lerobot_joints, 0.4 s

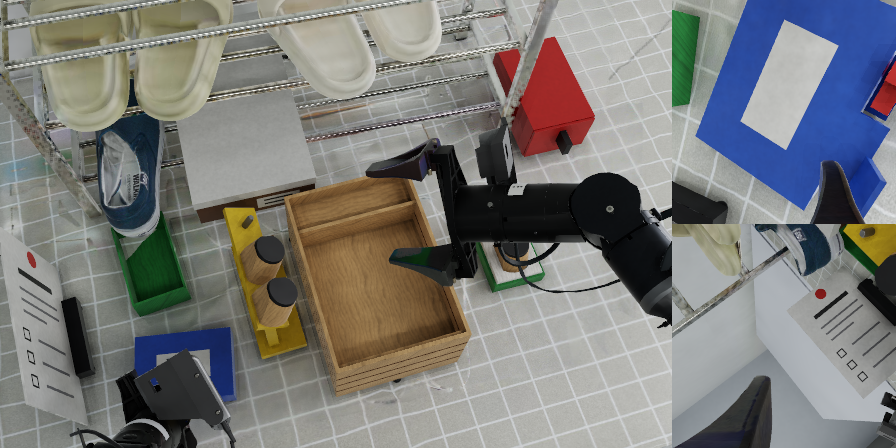R joints 12 87 -74 64 53 41, 352 -56 301, 40 81 -44, -61 -13 -78, 99. L joints -17 66 -33 2 34 57, 247 233 93, 44 -9 -89, -87 -31 -39, 33. Camera 19 79 997, 43 -10 -90, -22 -98 0
{"right_j1.pos": 12.1, "right_j2.pos": 86.7, "right_j3.pos": -74.3, "right_j4.pos": 63.7, "right_j5.pos": 52.6, "right_j6.pos": 41.0, "right_grip.pos": 100, "left_j1.pos": -16.8, "left_j2.pos": 66.4, "left_j3.pos": -32.8, "left_j4.pos": 1.8, "left_j5.pos": 33.8, "left_j6.pos": 56.6, "left_grip.pos": 33}

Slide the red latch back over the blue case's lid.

{"right_j1.pos": 15.1, "right_j2.pos": 87.2, "right_j3.pos": -72.0, "right_j4.pos": 71.1, "right_j5.pos": 52.6, "right_j6.pos": 44.3, "right_grip.pos": 100, "left_j1.pos": -20.8, "left_j2.pos": 66.3, "left_j3.pos": -32.8, "left_j4.pos": 5.3, "left_j5.pos": 33.5, "left_j6.pos": 33.5, "left_grip.pos": 32}
